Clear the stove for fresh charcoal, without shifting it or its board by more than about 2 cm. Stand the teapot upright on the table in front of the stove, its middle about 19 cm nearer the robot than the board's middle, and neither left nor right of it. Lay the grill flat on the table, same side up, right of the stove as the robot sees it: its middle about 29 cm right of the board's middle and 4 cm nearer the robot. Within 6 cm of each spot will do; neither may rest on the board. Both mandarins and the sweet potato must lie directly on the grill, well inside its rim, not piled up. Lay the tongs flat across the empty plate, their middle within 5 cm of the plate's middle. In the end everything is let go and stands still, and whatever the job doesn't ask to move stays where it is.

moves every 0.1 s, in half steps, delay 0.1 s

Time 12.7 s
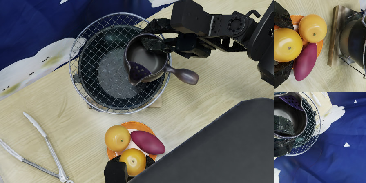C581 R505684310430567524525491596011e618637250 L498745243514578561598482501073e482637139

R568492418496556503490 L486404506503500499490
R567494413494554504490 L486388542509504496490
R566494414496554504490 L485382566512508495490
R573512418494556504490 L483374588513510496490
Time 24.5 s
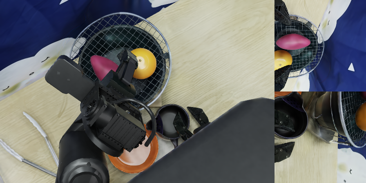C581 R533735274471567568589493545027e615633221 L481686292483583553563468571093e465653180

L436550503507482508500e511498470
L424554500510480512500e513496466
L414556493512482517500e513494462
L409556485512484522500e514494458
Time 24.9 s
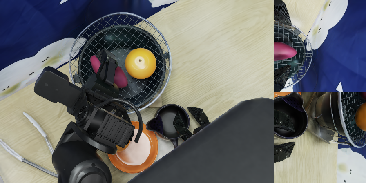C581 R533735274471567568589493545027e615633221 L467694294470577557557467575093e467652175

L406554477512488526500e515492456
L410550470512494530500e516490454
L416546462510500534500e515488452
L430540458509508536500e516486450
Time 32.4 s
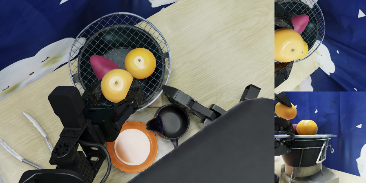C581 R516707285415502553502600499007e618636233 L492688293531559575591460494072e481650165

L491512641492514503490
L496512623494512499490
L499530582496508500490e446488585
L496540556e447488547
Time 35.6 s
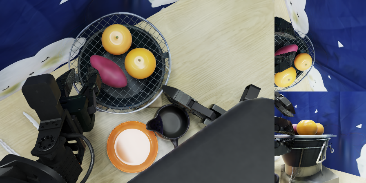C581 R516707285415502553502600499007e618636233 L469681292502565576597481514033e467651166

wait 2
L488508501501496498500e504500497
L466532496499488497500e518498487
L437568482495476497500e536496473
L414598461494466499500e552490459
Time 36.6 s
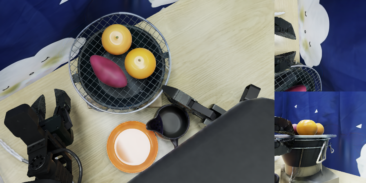C581 R516707285415502553502600499007e618636233 L443707278475567570590489543032e482646155

L474624343478492516500e566460448
L494604352478500513500e557460457
L509576384482504509500e543468468
L511548425488504505500e527478482
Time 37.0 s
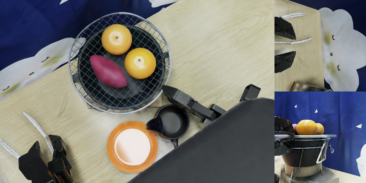C581 R516707285415502553502600499007e618636233 L437729251463571560588506547032e493640146

L508522466e513490493
L503508490
hold
hold
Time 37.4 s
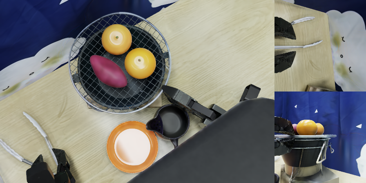C581 R516707285415502553502600499007e618636233 L438733244463573558589509545032e496637144

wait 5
L497520505
L495538511
L493554514e457524519
L495558520e444526521
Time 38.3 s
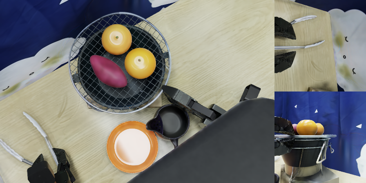C581 R516707285415502553502600499007e618636233 L438738245463573558588509546032e495640146

L492554516497500501500
L496548516
L498526513500500500468e471512512
L500508504500500500468e476502499
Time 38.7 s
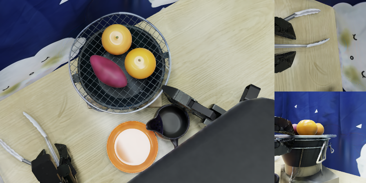C581 R516707285415502553502600499007e618636233 L436748248463573557588509546028e488644150

L499500502500502500477
L502500501500500500491
L502500501500500500492
L502500501500500500492
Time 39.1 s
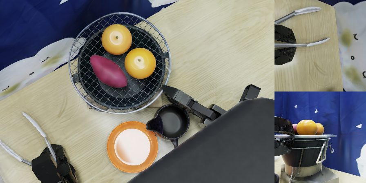C581 R516707285415502553502600499007e618636233 L436748248463573557588509546009e485644150

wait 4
R504482502503500504494 L506474501
R505464503504500509494 L513448502
R520458505504502509493 L547442499503512499492e481470450
R534464508505504507493 L581454491502522496492e469462442
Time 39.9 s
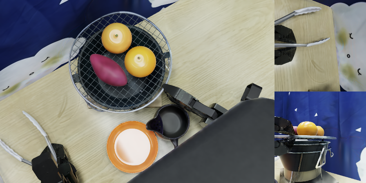C581 R516703286415499553499600501007e620634233 L439742249463573558589509545009e486642147

R559478512503508504493 L620478480500532496492
R575492516502512501493 L643488478501536494492
R590498516500514500493 L652500469499540493492
R597500517500514500493 L649500470499540493492
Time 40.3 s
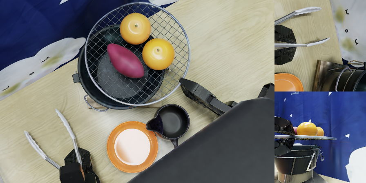C581 R528699289419495559496600503007e624630232 L462738245479573564597506525009e482635137

R601502517501514498493 L647502467501538494492
R599500516501514498493e518472478 L647502467502538492492
R599500516498516499493e516472477 L633508464499534493492
R603500518498518499493 L614508470500530496492
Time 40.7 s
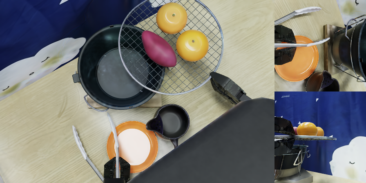C581 R547699293426495567496600503007e629625230 L490738239500573568600502498009e480631133

R599502516501516498493 L578514492500518496492
R598504518501514498493 L549522509499510497492
R581520521500514500493 L524524528
R567536523501514498493 L519526530
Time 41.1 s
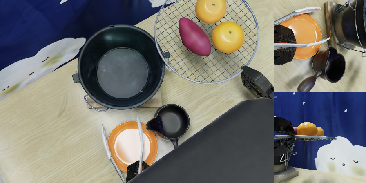C581 R567700297434496575497600503007e630622229 L504741238509574567599500487009e480633135

R538558526500516500493 L508516520500500500518
R521574529500516500493e439566505 L504504509500500500518
R502586528499514502493 L502500501500502500516
R495590531500514500493 L503500499500502500507
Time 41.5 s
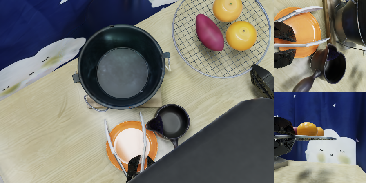C581 R575713301442497581499600502007e623631231 L505744241509574567599500486021e482636138

R490584529500512500493
R487576525499510502493
R490564520496508498493
R489556517495504497493
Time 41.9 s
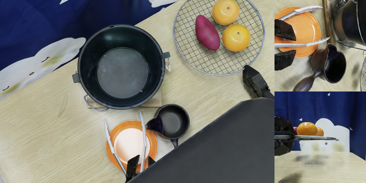C581 R576730305448499585500600501007e606644239 L505744241509574567599500486026e481636138

R491548509491502495493
R490548511488500492493e438520547
R493534505484500492493e522492484
R504526509480506490493
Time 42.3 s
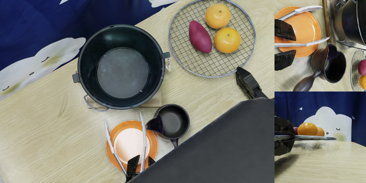C581 R574740307449508586505600493007e596649247 L506744241509574567599500486026e481636138

R492516480476496490493
R506512474475498487493
R512506486476500486493
R512506490476500486493
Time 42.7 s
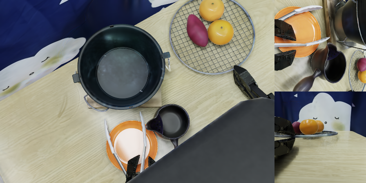C581 R573744308451526583513597477007e610642237 L506744241509574567599500486026e481636138

R509506491476500486493
R509506491474500485493e539462471
R508504493478500486493e531470475
R510502494483500489493
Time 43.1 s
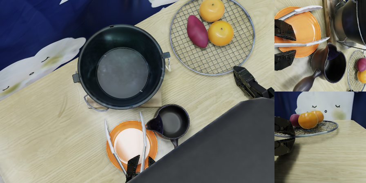C581 R573745307455545577523589461007e619635232 L506744241509574567599500486026e481636138

R509502496490500493514
R507498495496500498511
R507500495498500499509
R504500497
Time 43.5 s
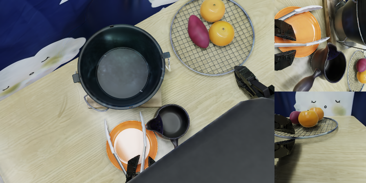C581 R574745307456551574526586456016e622632231 L506744241509574567599500486026e481636138

hold
hold
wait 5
R512498481 L498470499502498501500
R524498461 L496438498
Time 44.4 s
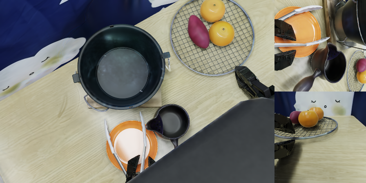C581 R575745306456552574526586456017e622631230 L506743241509573567599500486026e481634137

R529478452500500500514 L479398487516486508523
R525458454500500500514 L463374477530474515523
R520424465500500500537 L474400462523478512529
R520404470498500499530 L480430468516484508518
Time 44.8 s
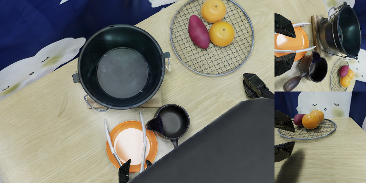C581 R579739299457551574526586456031e627625226 L501723239497564577600508497045e481625128

R514416476498500499534 L485464486511490505511
R514438478498500499521e522442469 L496492494
R507468486500500500513e507470477 L496502498
R506490492500500500505 L495500502
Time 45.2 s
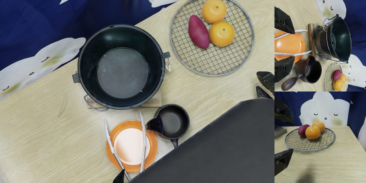C581 R581724295456551574526586456066e634612220 L500716236491559580599511503059e482620124

L495500502
L496500503
hold
hold
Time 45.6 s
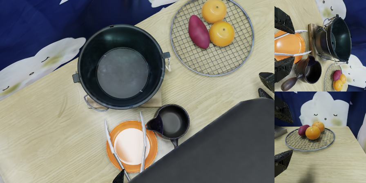C581 R581723295457551574526586456069e634611219 L499716236491559580599511503059e482620124

hold
hold
hold
hold
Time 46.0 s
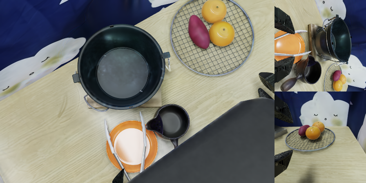C581 R581723295456551574526586456069e634611219 L499716236490559580599511504059e482620124

hold
hold
hold
hold
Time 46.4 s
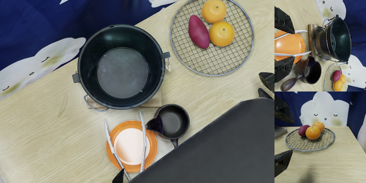C581 R581723295456551574526586456069e634611219 L499716236490559580599511504059e482620124

hold
hold
hold
hold
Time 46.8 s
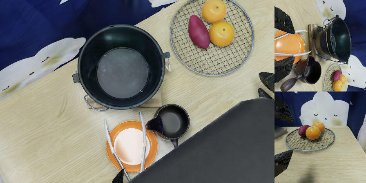C581 R581723295456551574526586456069e634611219 L499716236490559580599511504059e482620124

done
